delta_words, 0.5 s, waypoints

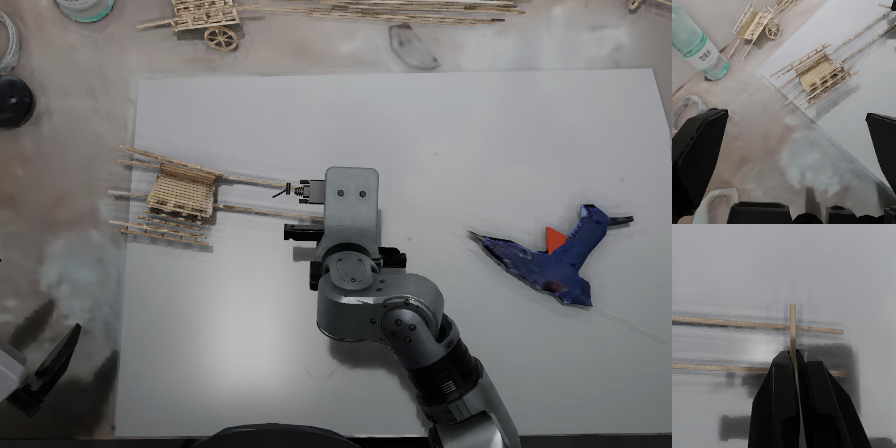R 48 836 149, 0 79 61, 100 3 -5, 2. L -223 695 44, 44 48 76, 70 35 -63, 81. Camera 876, 5 99 16, 100 -5 0

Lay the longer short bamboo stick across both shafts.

R right 3 down 3 away 6 cw 4 tipleft 1 close 2 L tipaway 0 open 1
